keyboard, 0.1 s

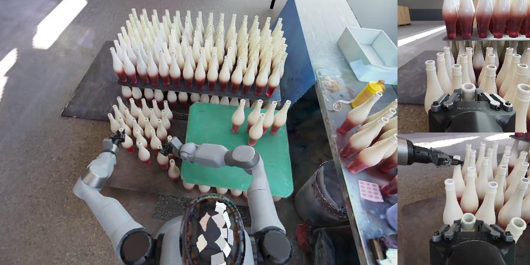R -229 1209 706, -67 61 42, 53 0 85, 28. L -483 1204 838, 3 34 94, 100 0 -3, 27. Camera 1473, 1 83 56, 100 -2 0

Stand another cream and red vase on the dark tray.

R> z33 L> z34
